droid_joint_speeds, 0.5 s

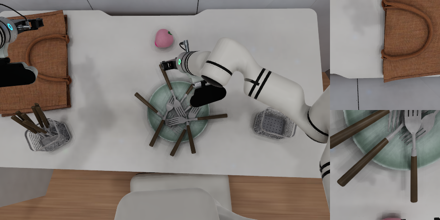R joints 68 103 -133 -65 54 53 -133, 453 17 125, 38 34 -86, -33 92 22, 41. L joints -60 -41 149 91 -71 -52 125, 506 388 298, 58 20 -79, -11 98 17, 61. Camera 158 -9 889, 18 6 -98, -1 -100 -6

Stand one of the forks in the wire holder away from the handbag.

[0.02, 0.03, -0.06, -0.07, -0.15, 0.04, 0.12, 0.35, -0.01, 0.02, -0.01, 0.00, -0.02, -0.01, 0.01, 0.00]
